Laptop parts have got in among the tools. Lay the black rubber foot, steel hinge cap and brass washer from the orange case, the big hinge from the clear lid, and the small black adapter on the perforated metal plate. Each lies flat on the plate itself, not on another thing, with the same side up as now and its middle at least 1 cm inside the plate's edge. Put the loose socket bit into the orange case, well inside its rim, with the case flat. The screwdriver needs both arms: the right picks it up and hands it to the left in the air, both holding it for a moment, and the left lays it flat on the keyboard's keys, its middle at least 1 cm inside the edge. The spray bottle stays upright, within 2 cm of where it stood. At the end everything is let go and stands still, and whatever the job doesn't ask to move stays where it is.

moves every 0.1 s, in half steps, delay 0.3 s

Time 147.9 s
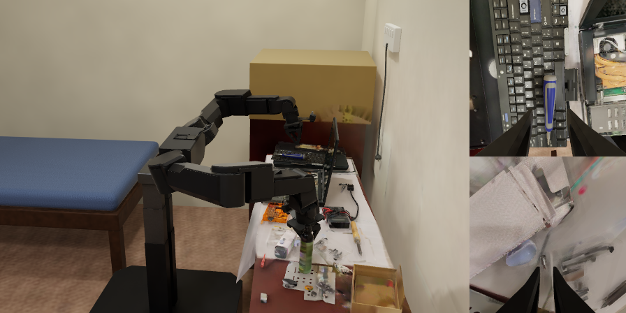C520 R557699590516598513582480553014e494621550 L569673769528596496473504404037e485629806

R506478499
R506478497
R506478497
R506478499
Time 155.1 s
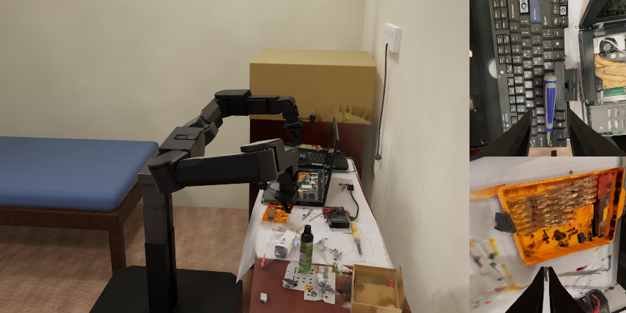C520 R545695640507598520539479590005e514614573 L569673769528596496473504404037e485629806

R492502515502494500495
R497508510
R499512510
R499508508
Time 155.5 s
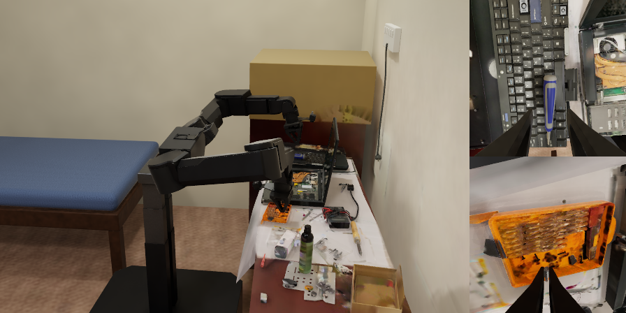C520 R541697645506598520533479592005e517615576 L569673769528596496473504404037e485629806

R501506508
R501506506
R501508506
R501506506
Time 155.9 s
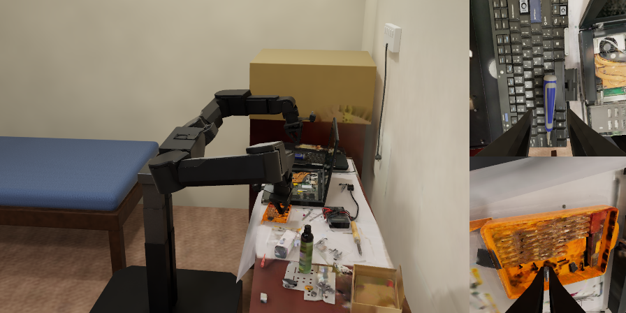C520 R541699646505598521533479592005e518616576 L569673769528596496473504404037e485629806

R503502506
R503496506
R502496504
R502496504
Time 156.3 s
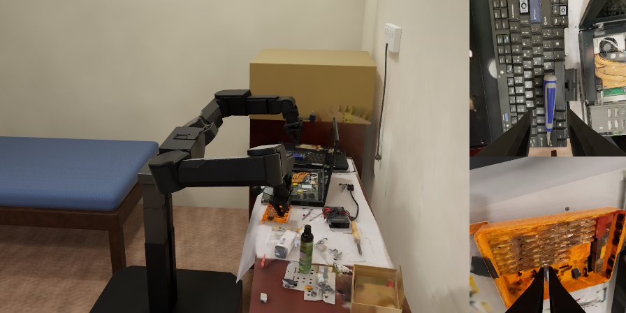C520 R541702646505598521533478592005e519618576 L569673769528596496473504404037e485629806

R503496506
R502496504
R502496504
R500496504
R500496504
R500496502
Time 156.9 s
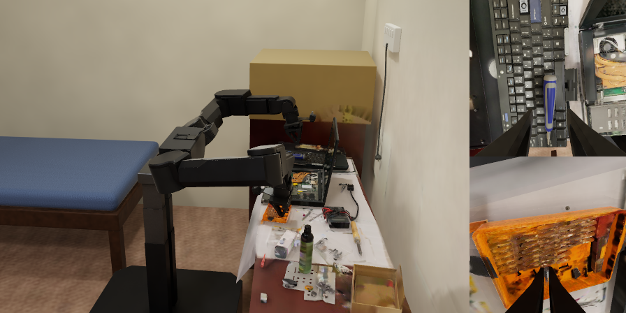C520 R541702647505598521532478592005e519618576 L569673769528596496473504404037e485629806

hold
hold
hold
R500498500500500500514
R500498500500500500507
R500498500500500500505
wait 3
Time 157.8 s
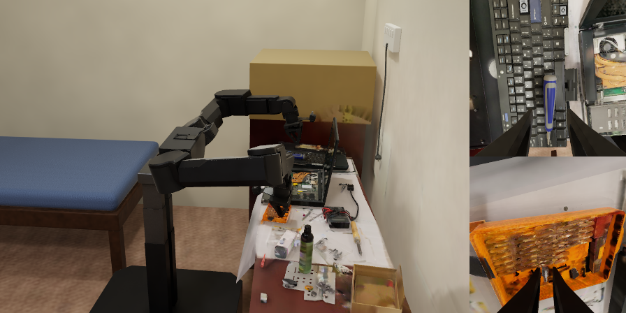C520 R541702647506597522532478592013e519618576 L569673769528596496473504404037e485629806

R500486500
R500474500
R500450500
R502426504
R478416503
R450418502
